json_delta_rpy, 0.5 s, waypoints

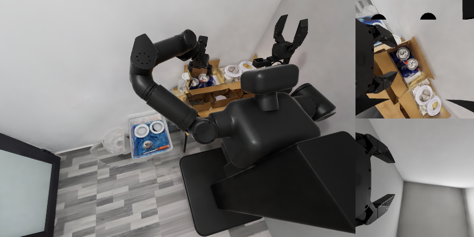R 328 -240 608, 28 11 95, -96 11 27, 108. L 457 75 249, 35 -17 -92, -47 -88 -1, 90. Camera -206 369 885, 49 -11 -86, -23 -97 0

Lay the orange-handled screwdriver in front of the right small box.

{"right": {"position": {"x": 0.2, "y": 0.0, "z": -0.1}, "rotation": {"roll": 0.0, "pitch": 0.1, "yaw": 0.0}, "grip": 0.99}, "left": {"position": {"x": -63.8, "y": 107.2, "z": -34.1}, "rotation": {"roll": -2.2, "pitch": -3.8, "yaw": 19.8}}}
